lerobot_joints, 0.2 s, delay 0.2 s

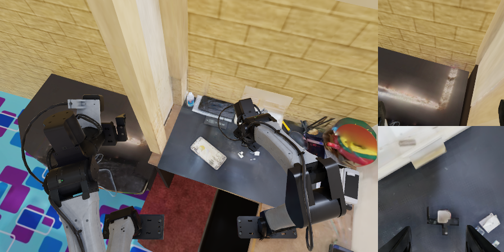R joints 15 93 58 -44 15 59, 310 -193 47, 22 -20 -95, -71 -70 -2, 47. L joints 18 52 65 -48 15 9, 274 271 299, 83 -1 -55, 0 -100 1, 98. Camera -12 33 868, 42 1 -91, 0 -100 -1
{"right_j1.pos": 14.8, "right_j2.pos": 93.4, "right_j3.pos": 57.5, "right_j4.pos": -44.3, "right_j5.pos": 14.6, "right_j6.pos": 58.9, "right_grip.pos": 47, "left_j1.pos": 17.7, "left_j2.pos": 51.7, "left_j3.pos": 64.8, "left_j4.pos": -48.2, "left_j5.pos": 15.0, "left_j6.pos": 9.2, "left_grip.pos": 100}

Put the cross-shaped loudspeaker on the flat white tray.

{"right_j1.pos": 14.4, "right_j2.pos": 94.9, "right_j3.pos": 57.7, "right_j4.pos": -42.3, "right_j5.pos": 13.5, "right_j6.pos": 60.5, "right_grip.pos": 48, "left_j1.pos": 17.7, "left_j2.pos": 51.7, "left_j3.pos": 64.8, "left_j4.pos": -48.2, "left_j5.pos": 15.0, "left_j6.pos": 9.2, "left_grip.pos": 100}
